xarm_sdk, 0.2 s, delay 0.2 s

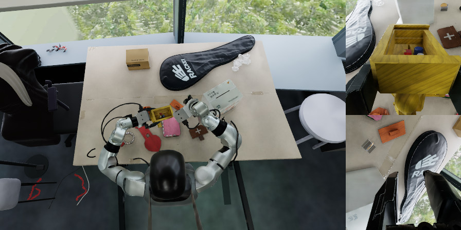R 338 -98 224, 47 19 -86, 70 52 49, 29. L 314 52 161, 33 -88 -35, -94 -27 -23, 62. Camera 3 -15 1039, 33 -2 -94, -6 -100 0
right.set_servo_cartesian([337.8, -98.0, 223.7, 150.4, 6.2, 122.8])
right.set_gripper_position(299)
left.set_servo_cartesian([313.7, 51.5, 160.5, -146.7, -65.4, -105.0])
left.set_gripper_position(645)

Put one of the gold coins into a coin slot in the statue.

right.set_servo_cartesian([345.0, -122.6, 191.1, 156.6, 0.8, 105.5])
right.set_gripper_position(313)
left.set_servo_cartesian([313.8, 51.7, 160.4, -146.7, -65.3, -105.0])
left.set_gripper_position(220)
